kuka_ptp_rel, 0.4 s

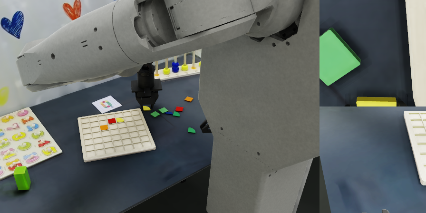R joints 41 -39 26 129 -1 -4 23, 190 -5 118, 38 86 -33, 91 -41 -1, 10. L joints 60 25 -97 -86 -54 -49 56, 495 -32 13, 0 -1 -100, 54 84 -1, 30. Camera -370 612 779, 63 -51 -58, -63 -78 0

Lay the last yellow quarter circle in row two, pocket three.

R: GRIP(10.4)
L: PTP_REL {A1 -0.48, A2 -0.43, A3 -0.24, A4 0.67, A5 -0.83, A6 0.28, A7 -0.58}
L: GRIP(31.3)
